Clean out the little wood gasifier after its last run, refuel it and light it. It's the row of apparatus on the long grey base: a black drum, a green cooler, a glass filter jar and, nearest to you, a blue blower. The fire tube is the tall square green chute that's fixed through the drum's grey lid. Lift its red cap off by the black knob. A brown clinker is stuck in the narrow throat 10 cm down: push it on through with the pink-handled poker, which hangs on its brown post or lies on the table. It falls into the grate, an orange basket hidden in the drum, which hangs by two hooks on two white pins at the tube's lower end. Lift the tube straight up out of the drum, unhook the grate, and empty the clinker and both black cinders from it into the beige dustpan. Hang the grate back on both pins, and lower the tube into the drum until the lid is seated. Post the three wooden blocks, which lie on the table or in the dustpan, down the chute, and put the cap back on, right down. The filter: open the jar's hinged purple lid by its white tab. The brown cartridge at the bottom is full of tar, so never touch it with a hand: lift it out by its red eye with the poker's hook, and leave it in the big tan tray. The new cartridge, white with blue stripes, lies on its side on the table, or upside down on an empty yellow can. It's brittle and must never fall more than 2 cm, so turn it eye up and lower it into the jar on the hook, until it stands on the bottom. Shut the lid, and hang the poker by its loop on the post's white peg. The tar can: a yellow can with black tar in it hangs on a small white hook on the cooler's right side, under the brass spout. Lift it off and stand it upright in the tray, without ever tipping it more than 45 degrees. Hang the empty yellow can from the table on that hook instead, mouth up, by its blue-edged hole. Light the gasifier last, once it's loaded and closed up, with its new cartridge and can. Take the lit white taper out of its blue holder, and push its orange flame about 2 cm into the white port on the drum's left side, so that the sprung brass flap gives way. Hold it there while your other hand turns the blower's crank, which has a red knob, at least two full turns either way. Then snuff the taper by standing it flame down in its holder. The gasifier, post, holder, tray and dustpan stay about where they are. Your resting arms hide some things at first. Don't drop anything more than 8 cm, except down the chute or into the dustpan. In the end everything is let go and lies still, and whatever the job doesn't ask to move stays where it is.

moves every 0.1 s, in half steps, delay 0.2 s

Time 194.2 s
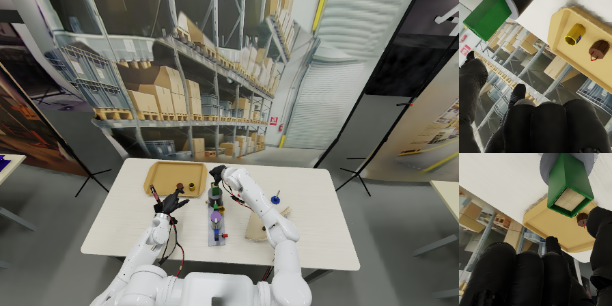C549 R491748416451586488521499402045e566722327 L445752388582526551447500585044e392739260

R551542509500522508500
R551544509500522508500
R553546511502524508500
R553548509500522508500
R551550509500522508500
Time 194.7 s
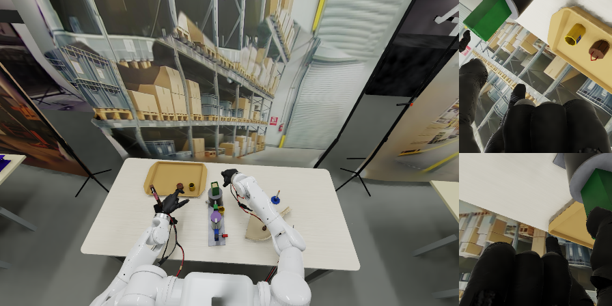C549 R504758419443582502499501400045e573730320 L445752388582526551447500585044e392739260

R553554511500524508500
R553560509498524508500
R553562509498522508500
R551562509500522506500
R551564509500522506500
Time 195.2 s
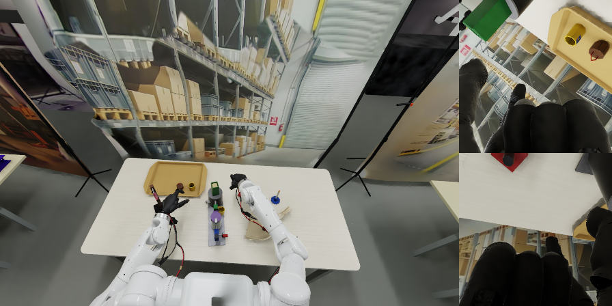C549 R516771422439578515479502402045e575736313 L445752388582526551447500585044e392739260

R547566509500522506500
R545564509498522508500
R540560506498518508500
R528540504498512504500
R524534503498510504500
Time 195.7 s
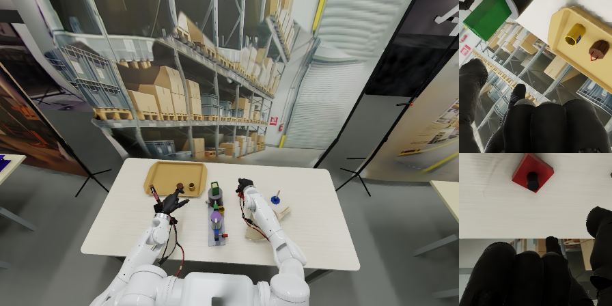C549 R527785425438574527462502408045e574740309 L445752388582526551447500585044e392739260

R520528507500512504500
R522532503500512504500
R516524503500508504500
R516520501498506502500
R512516503498506502500
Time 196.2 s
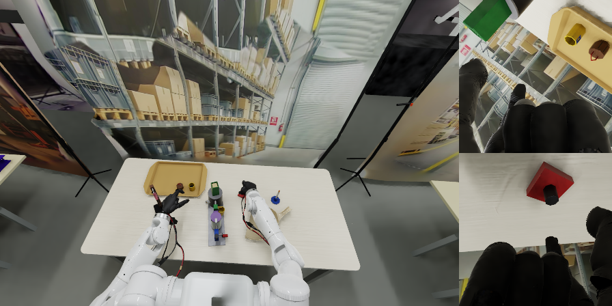C549 R533794426439572533453501412045e572742307 L445752388582526551447500585044e392739260

R510514503
R510514501500506502500
R512512501500506502500
R510514501
R508508502
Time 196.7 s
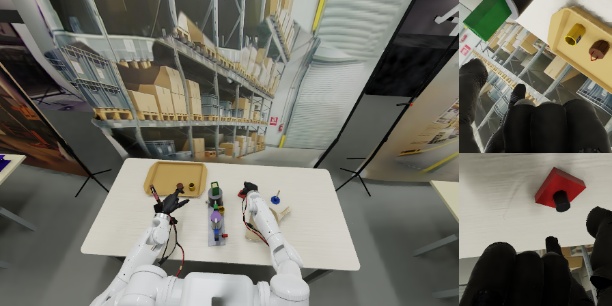C549 R535797427439571535450501413045e571743307 L445752388582526551447500585044e392739260

R504502502
hold
hold
R494512506500502500490
R489524511500500500490
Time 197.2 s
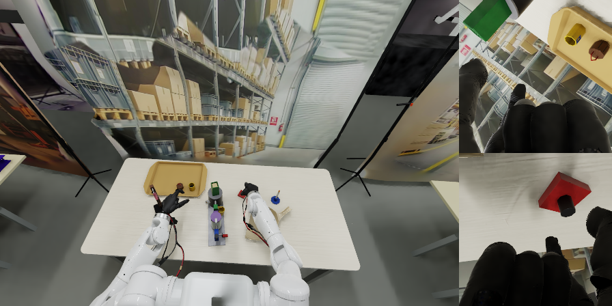C549 R536798427439571536449500414045e570743307 L445752388582526551447500585044e392739260

R488520507
R492516504
R492516506
R492518504
R494510502
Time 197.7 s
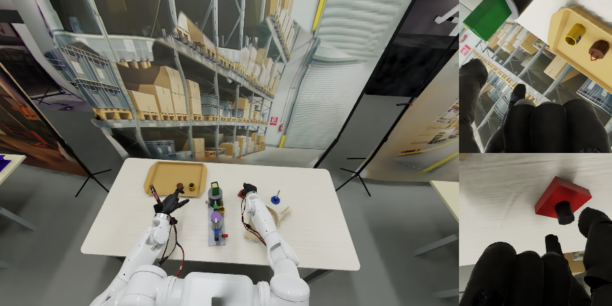C549 R534802428439571536449500414037e567743309 L445752388582526551447500585044e392739260

R496510502
R494510504
R494514504
R494512504
R496506502
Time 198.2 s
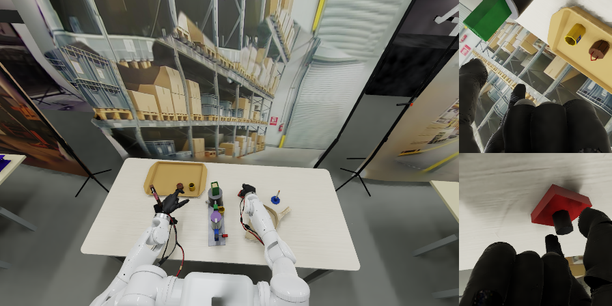C549 R533806429439571536449500414037e564742311 L445752388582526551447500585044e392739260

hold
hold
hold
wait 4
R500502500500500500474
R500500500500500500474
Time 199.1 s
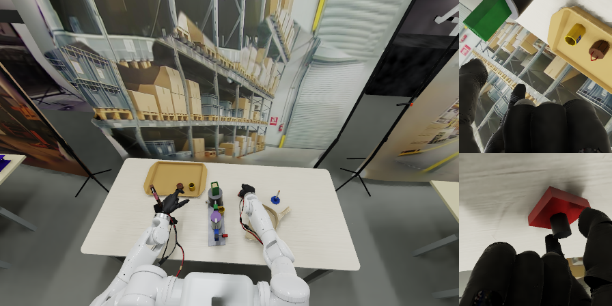C549 R532807429439571536449500414037e562742312 L445752388582526551447500585044e392739260

R500500500500500500490
hold
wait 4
R500486500
R500472500
R502452502
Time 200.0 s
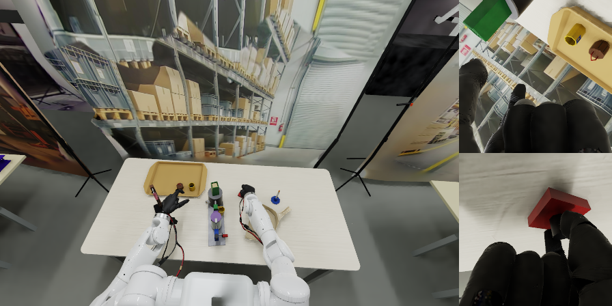C549 R532806429439571535449500414015e563742311 L445752388582526551447500585044e392739260

R502444500
R502436500
R502436500
R502460500
R502484502
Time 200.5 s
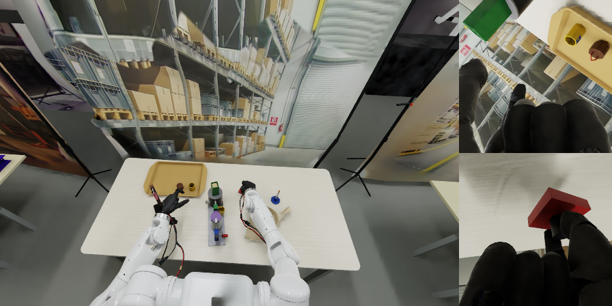C549 R532794429439571535449500414015e568742310 L445752388582526551447500585044e392739260

hold
hold
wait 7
R477462489500484500500
R457426476500468500500
R447402477504462500500
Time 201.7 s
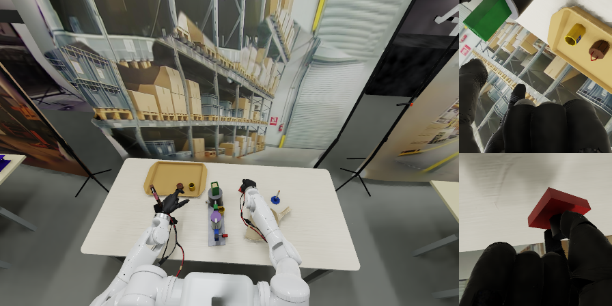C549 R532790429439571534451499413015e570741310 L445752388582526551447500585044e392739260

R446404475502462500500
R446404475502462500500
R447402477502462500500
R447404477502462500500
R445406477502464500500
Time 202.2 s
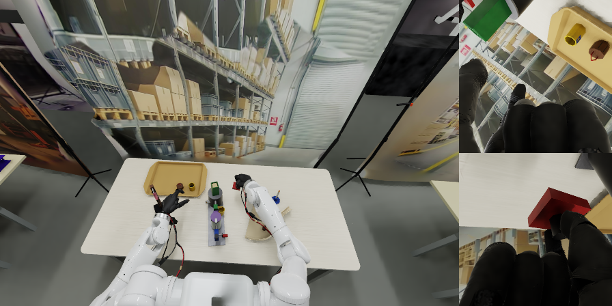C549 R517765421430571509485498401015e578735313 L445752388582526551447500585044e392739260

R435414478502464500500
R425420478504462500500
R419448485502472500500
R429478492500482500500
R439494491500486500500
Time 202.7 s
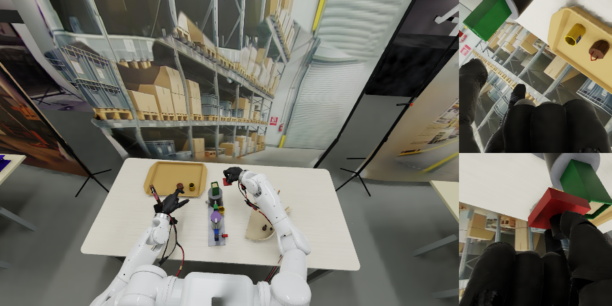C549 R503747416430570490514499401015e577728319 L445752388582526551447500585044e392739260

R452496493500490500500
R472498496500494500500
R480510497500494498500
R482518499
R478520497
